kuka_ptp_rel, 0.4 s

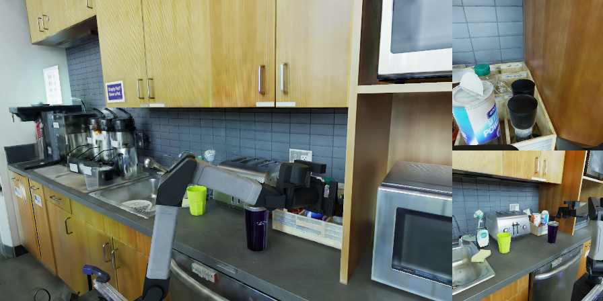R joints -40 102 78 16 -27 -5, 459 -294 167, 97 -23 -13, -23 -97 1, 74. Camera -366 -582 503, 76 63 -18, 64 -77 -3

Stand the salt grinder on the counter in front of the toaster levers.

PTP_REL {A1 0.52, A2 1.46, A3 0.02, A4 2.01, A5 0.97, A6 0.30}
